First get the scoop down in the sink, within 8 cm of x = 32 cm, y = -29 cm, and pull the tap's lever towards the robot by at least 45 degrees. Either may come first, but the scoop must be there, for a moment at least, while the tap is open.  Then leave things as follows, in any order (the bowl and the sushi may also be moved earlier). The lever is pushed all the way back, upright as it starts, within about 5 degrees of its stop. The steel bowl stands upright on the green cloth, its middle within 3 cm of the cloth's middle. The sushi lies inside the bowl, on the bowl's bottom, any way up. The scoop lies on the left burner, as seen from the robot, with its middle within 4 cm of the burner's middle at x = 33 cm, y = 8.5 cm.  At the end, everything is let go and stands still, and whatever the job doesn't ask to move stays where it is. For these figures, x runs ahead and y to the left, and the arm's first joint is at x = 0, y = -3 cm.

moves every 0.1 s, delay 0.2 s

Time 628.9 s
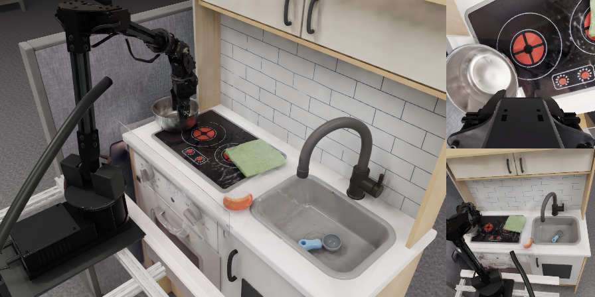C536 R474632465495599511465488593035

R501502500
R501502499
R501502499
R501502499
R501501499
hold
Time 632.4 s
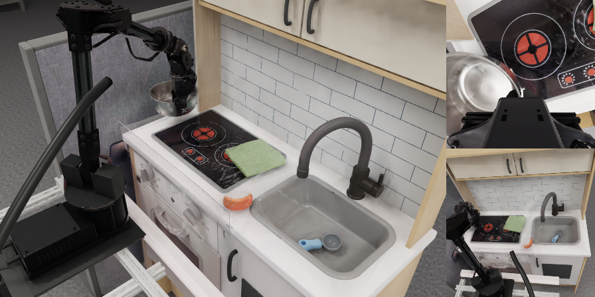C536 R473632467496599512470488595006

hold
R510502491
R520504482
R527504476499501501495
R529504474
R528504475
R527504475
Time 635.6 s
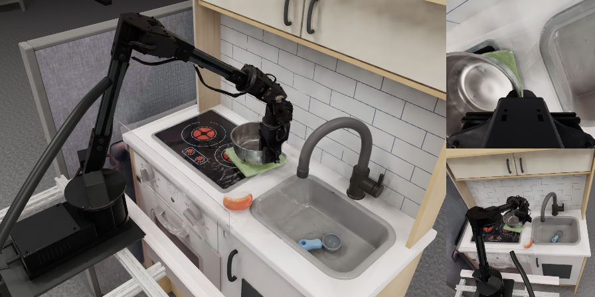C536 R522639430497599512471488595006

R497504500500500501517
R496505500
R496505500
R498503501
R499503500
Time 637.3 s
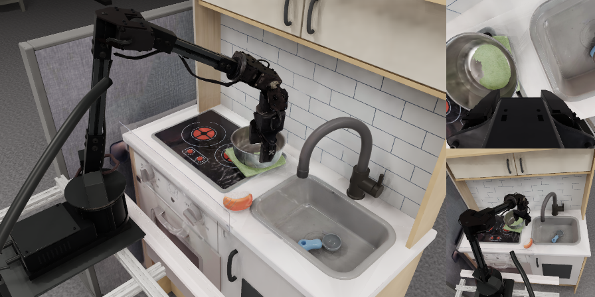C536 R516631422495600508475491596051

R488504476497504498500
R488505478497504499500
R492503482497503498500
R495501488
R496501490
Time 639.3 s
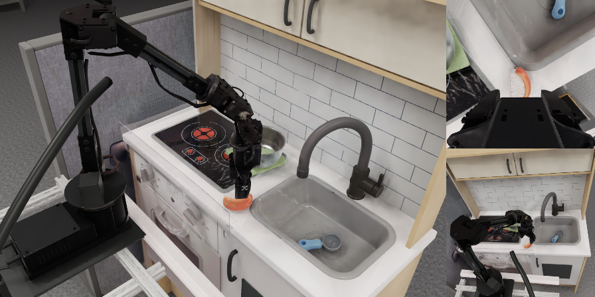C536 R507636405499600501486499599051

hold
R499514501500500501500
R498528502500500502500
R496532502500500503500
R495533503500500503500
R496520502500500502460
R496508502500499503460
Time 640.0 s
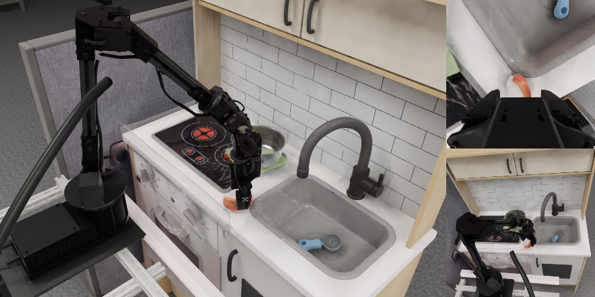C536 R508645404501600501486500599051

R498502502500500502462
R499501502500500501469
R499502502501500501469
R500502502500499501469
R502486501500500500490
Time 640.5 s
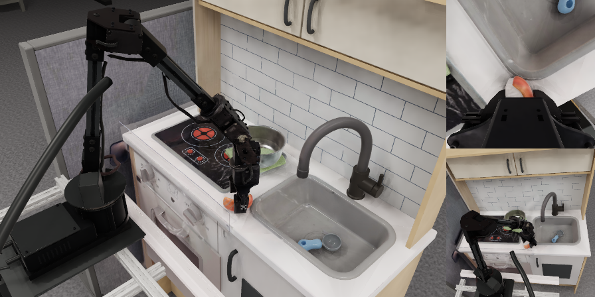C536 R507647404500600500486500599032

R504471500500501498490
R504466499
R506464499500501497490
R504479498
R504491498
R501497498
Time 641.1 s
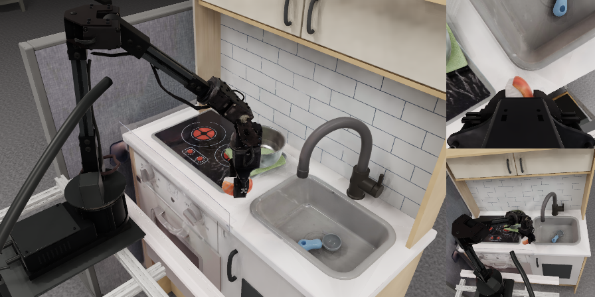C536 R507637405498600501486499599032

R501497498
R502497499
R502497499
R501498499
hold
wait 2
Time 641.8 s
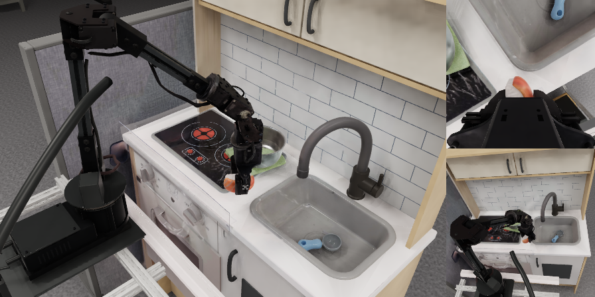C536 R507636405499600500486500599032

hold
R503488511500496500490
R505477522500491500490
R509479532501489499490
R509489537501490500490
R509494538500491501490
R505499525500494502490
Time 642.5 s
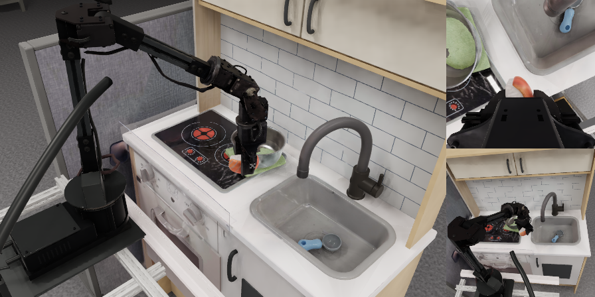C536 R511626414502600501475500597032

R504503525500495502490
R507504532500494502490
R509504539500493501490
R504505528500494501490
R504509526500492502490
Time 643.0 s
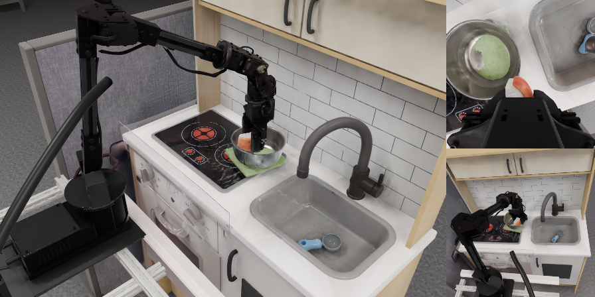C536 R515625427501600501467500595032

R506512531500490502490
R506513530500491501490
R501520519500494501490
R498524509
R498524504500500502490
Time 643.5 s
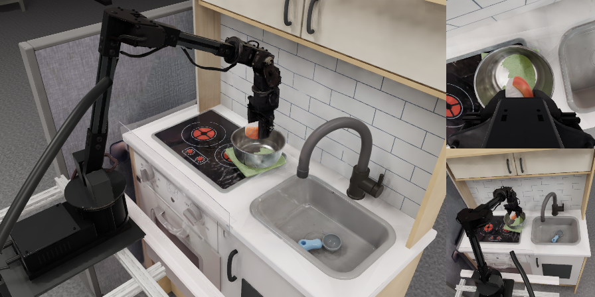C536 R518629440500600500457500590032

R497518502
R496516502
R496515502
R496515502
R496514502
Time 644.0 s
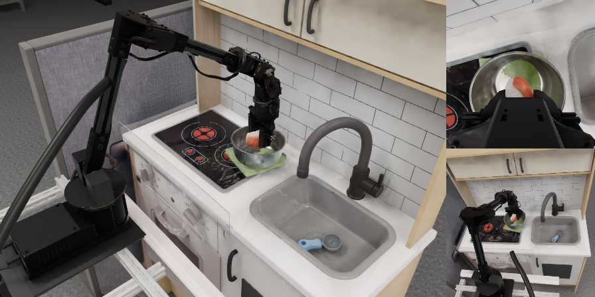C536 R519636441501600500457500590032

R496513501
R496512501
R495512502500498501490
R496510501
R496507501500499502514
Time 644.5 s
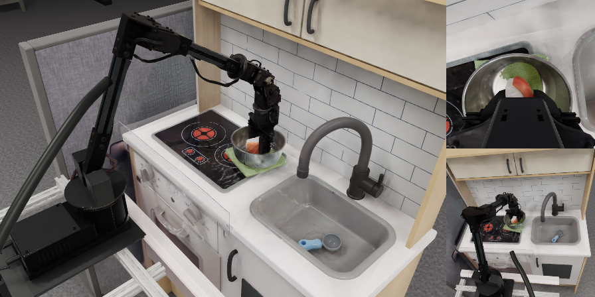C536 R519640441501600500457500590032

R496506502500499502514
R496506501500499502512
R497505501
R496504502
R497504501
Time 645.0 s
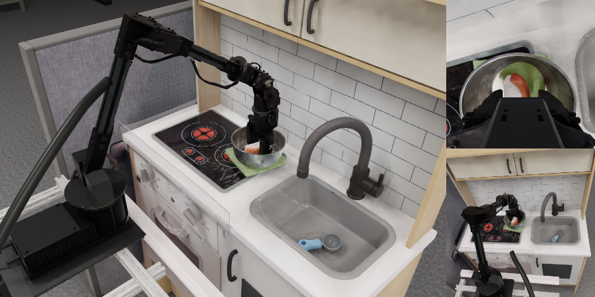C536 R519641441500600500457500590044

R498502500
hold
hold
hold
hold
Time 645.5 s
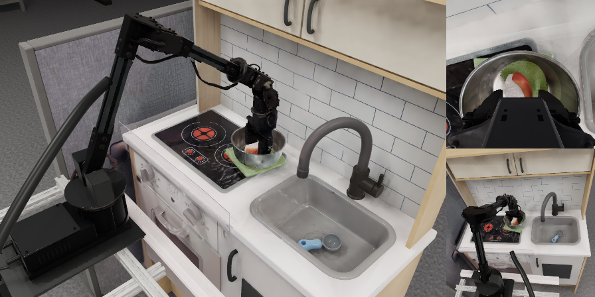C536 R518642441499600500456499590044

R502482499500501499500
R504465498
R502461487500502499500
R503460478501503497500
R501476467500505497500
R500492461500506498500
R500499459500507499500
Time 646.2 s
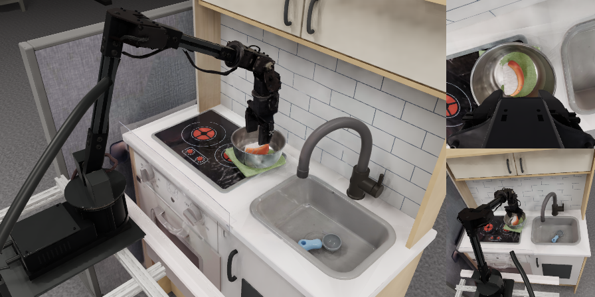C536 R517630437499600501458499591044

R500500459500507498500
R499502460500506498500
R499503460500506499500
R500501474500504500500
R504502475500504500500
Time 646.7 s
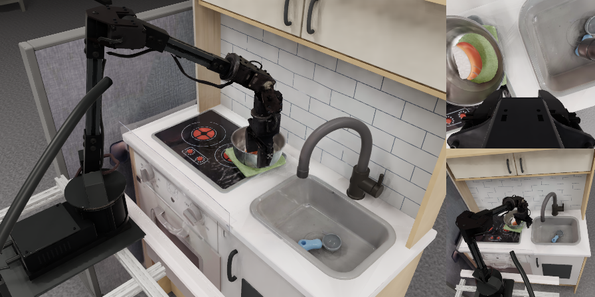C536 R516631418499600501467499594044

R506507469499505500500
R507509463499507500500
R505506473500505500500
R510506476500505501500
R519505473500505501500
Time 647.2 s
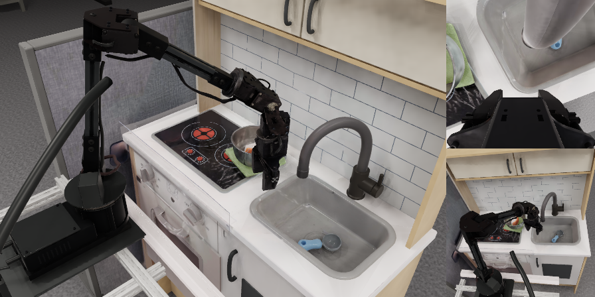C536 R519633403500600501475499597044

R523506468499507500500
R515503478499505500500
R516505481500504500500
R523508478500505500500
R527510474500507500500
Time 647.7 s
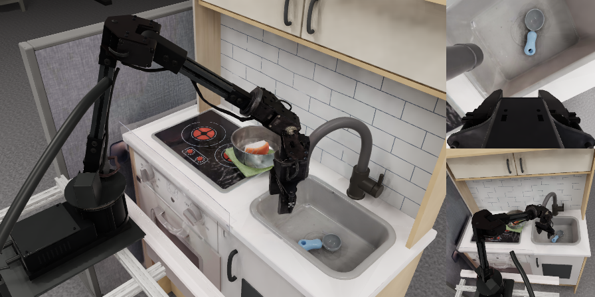C536 R526636393500600501481499598044

R516507482500505500500
R514514496500504500500
R517519505500504499500
R518521507500504499500
R515518507500504500500
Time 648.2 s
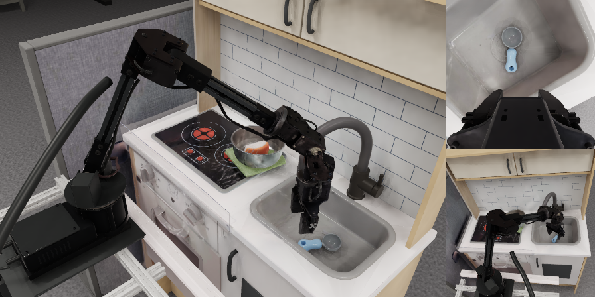C536 R536643387499600501489499599044

R510510505500503499500
R508508504499503499500
R507508505
R506508505
R505506504500502499500
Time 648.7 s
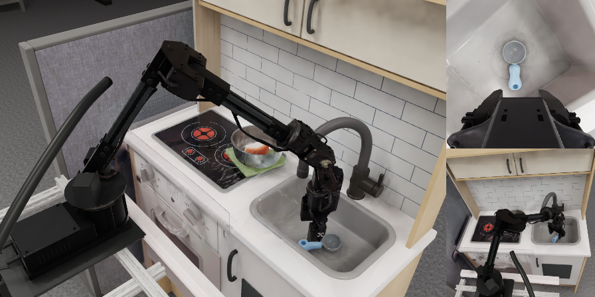C536 R541650390499600501493499600044

R506504503
R506504503
R506504504500502499500
R506505503
R504503502
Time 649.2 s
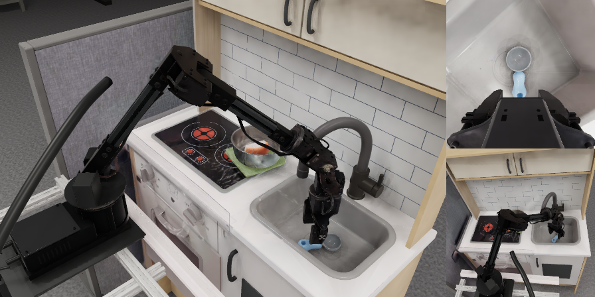C536 R542653391499600501494499600044

R503500501
R503498500
R503498500
R503498500
hold
